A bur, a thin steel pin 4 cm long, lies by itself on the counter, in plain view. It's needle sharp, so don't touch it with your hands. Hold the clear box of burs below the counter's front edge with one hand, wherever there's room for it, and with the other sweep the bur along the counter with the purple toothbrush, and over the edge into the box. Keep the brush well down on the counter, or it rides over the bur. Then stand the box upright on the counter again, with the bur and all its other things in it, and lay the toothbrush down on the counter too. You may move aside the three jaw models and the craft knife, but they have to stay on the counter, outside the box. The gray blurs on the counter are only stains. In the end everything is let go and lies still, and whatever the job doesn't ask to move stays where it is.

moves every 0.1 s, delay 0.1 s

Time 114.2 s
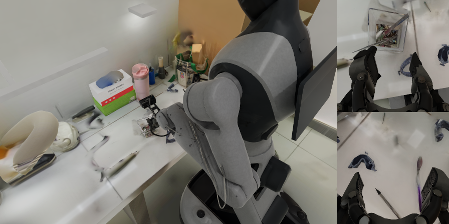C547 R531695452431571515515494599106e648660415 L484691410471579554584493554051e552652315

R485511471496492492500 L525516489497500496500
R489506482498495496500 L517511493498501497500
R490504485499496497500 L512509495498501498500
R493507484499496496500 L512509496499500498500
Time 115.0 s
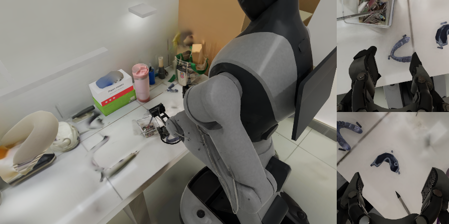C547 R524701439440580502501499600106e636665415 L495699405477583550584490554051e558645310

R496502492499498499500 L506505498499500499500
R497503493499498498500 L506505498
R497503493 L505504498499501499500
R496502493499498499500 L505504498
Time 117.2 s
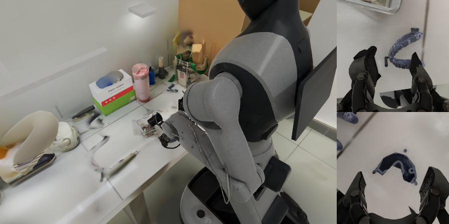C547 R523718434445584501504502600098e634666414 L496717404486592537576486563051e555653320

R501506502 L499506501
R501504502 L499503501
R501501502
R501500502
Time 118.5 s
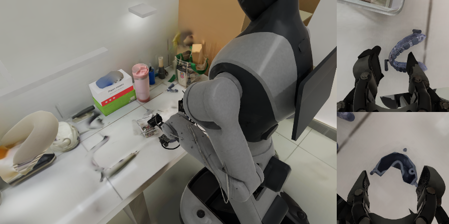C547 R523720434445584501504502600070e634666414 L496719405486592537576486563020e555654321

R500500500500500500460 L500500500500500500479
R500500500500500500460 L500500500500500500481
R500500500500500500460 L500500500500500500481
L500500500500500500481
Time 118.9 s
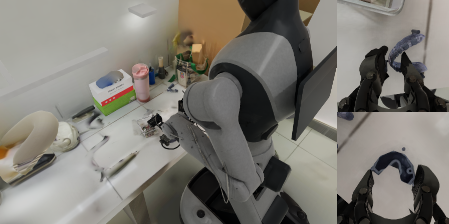C547 R523720434445584501504502600070e634666414 L496719405486592537576486563019e555654321

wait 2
R503486504 L498491498
R505473508 L497483497
R511476518499503501490 L489485491
R517488526499505501490 L484492484500502500490
R520496527500505499490 L482496482
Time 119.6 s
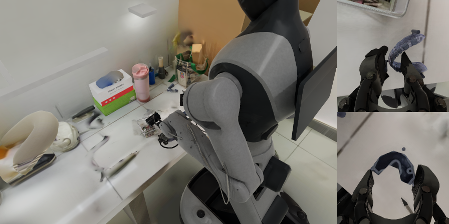C547 R527712441445583502508503600070e636665414 L493714402487592537577486562019e553654319

R520498526501505499490 L481497482
R521499528500506500490 L480498482500502500490
R522500529500506500490 L479499480e484498485
R522501530500506499490 L478500479500502501490e483497484
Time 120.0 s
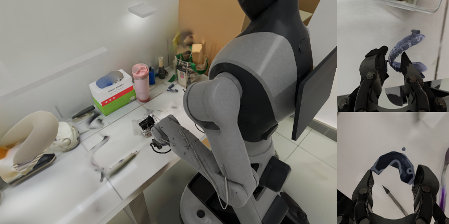C547 R535711452445584507516502599070e641664416 L485713395488592538578485560019e549654316

R522501530500506499490 L479501479
R522500530500506500490 L480501479499501500490
R522500530500505500490 L480501480499502500490
R523501530500505499490 L479500480e481495484
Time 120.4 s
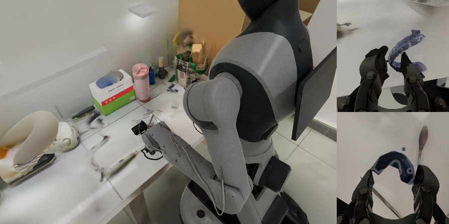C547 R543711464446584511524503597070e645662417 L477714387489592538580486558019e543652311

R522501530501506499490 L479500480500501501490e481493483
R522500530501506500490 L480501479499502501490
R522500530500506500490 L480501478
R522500530500506499490 L480500480499502500490
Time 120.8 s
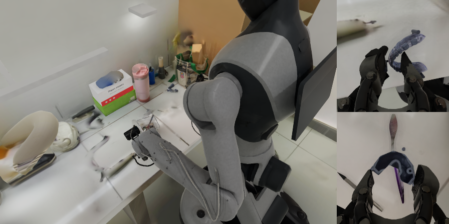C547 R552711476447583516532502595070e648661419 L469714380489592538582486556019e536650306

R522501530500506499490 L479500480e481492487
R522501530500506500490 L479500480500502500490e480491486
R522501530500506500490 L480500479
R513501517500503499490 L488501487
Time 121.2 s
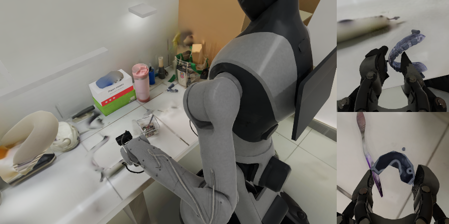C547 R561711488449584520540503591070e650661421 L461714372491592539583486553019e531648302

R511505514500502499490 L490503490499501500490
R510507515500503500490 L490504491e489494493
R512508517500503500490 L488503490e489494493
R509506512500502500490 L492503491
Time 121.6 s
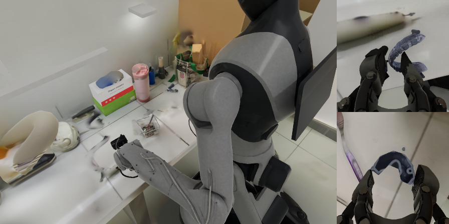C547 R565714494450584522544502590070e651661422 L457715369491592538584486553019e527647301

R506503507 L496502494
R502505502 L498503497
R501507501 L499505499
R501509500 L499506499
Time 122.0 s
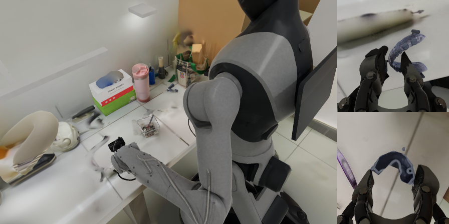C547 R567716496451584523545502589070e651660423 L455716367491592538584487553019e526646300

R500508500 L500505500
R500507499 L500505500
R500507499 L500505500
R500507499 L501504500
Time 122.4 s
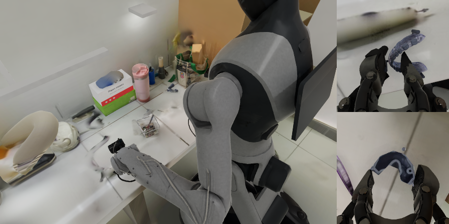C547 R567719496451584523545502589070e651661423 L455718367491592538584487553019e526647300

R500504499 L501502501
hold
hold
hold
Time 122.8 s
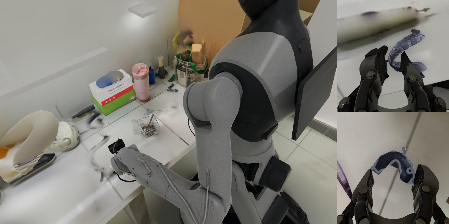C547 R567720496451584523545502589070e651661423 L455719367491592538584486553019e526647300

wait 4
R500500499500500500519 L500500500500501500517
R500500500500500500519 L500500500500501500517
R500500500500500500516 L500500500501500500515
hold
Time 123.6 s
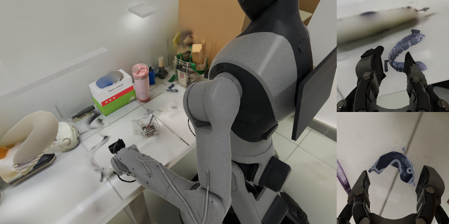C547 R567720496451584523545502589087e651661423 L455719367491592538584486552034e526647300

hold
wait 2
R500491499 L500483498
R501482499 L501467497
R502479500 L499462507501501503500
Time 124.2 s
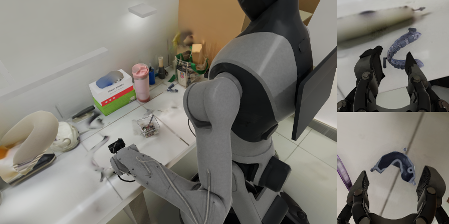C547 R567716496450584522544502590087e651660423 L456712367492592539584485552034e526646299

R502482500 L499467516502501504500
R502485500 L500471520503500503500e492493493
R499487497500499500500 L500475524503500503500e488493494
R497488493500497500500 L502478528503501504500
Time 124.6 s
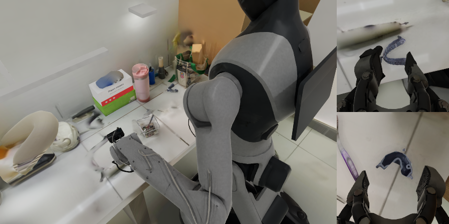C547 R567710495450584522544502590087e652660423 L456701373488590542584487553034e524644298

R495487490501496500500 L503478532504501503500
R496492493 L502485522503501502500
R493497489500496500500 L502492525502501502500e485498500
R490499484500494499500 L503496532502501503500e481500502
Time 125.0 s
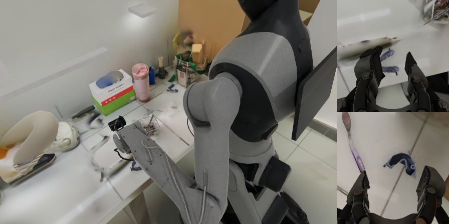C547 R565707492449584520539502592087e652660423 L456695383485588545584488552034e521645299

R486498480500492500500 L504496539503502503500
R490498487500495500500 L504497526
R491498488501495500500 L503499526502501502500
R488498485501493500500 L503501532502500502500
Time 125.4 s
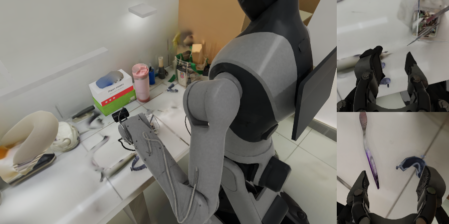C547 R560706485448584516532501595087e653660424 L458694395482586548585489551034e515647302

R486498482500492500500e503499509 L505501538503501502500e482509515
R491498488500495500500e503499509 L503500527e485505510
R493498490501496500500 L502501521
R493499491501496500500 L502501520501500501500
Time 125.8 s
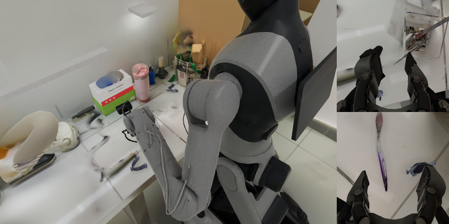C547 R556705480447584512523501597087e653660426 L459695406481585550586490550034e511650307

R492499491500496500500 L503500520
R494499493500497500500 L502501516502500501500
R495499494 L501501513
R496499496500498500500 L502501510
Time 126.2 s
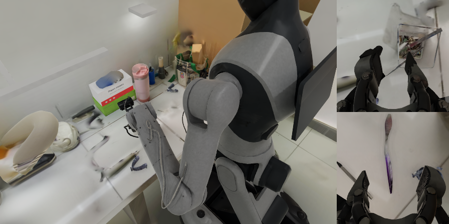C547 R554705477446584510519501598087e653660427 L460695413480583552586490550034e509652310

R497499496e502499507 L501500509
R497499497501498500500e503499507 L501500508500500501500e493500502
R497500497 L501500508e493499502
R497499497500498500500 L501500508
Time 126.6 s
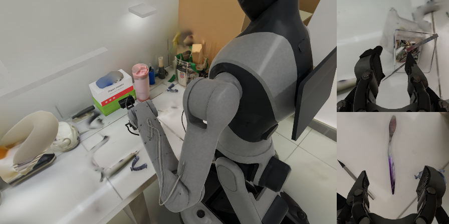C547 R553705475446584509517500599087e653660428 L460695416479583552586490550034e507653312

R498499497 L500500506
L500500503
hold
hold
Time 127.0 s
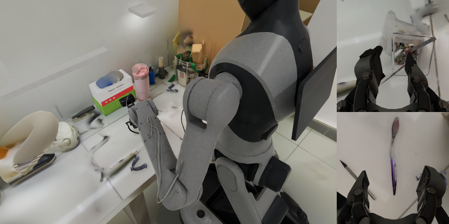C547 R552705474446584508516501599087e653660429 L460695417479583552586490550034e506653314

hold
R503513500500499494460 L499515504500500500487
R506524499499498489460 L497526508500499499487
R505525499498497489461 L498527507499499498491
R503520500499498492480 L499520506
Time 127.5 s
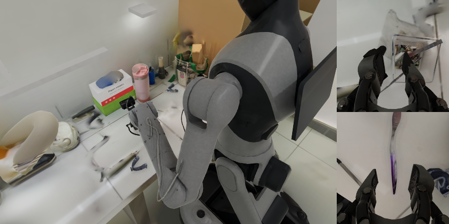C547 R554712474456590505513501599045e651661432 L459703419479584551585490551023e507655315

R502517500500498494491e497501516 L500515504
R502515499499499495500e500500516 L501513503
R502511501500499496500 L500508502
R501507501 L501507501
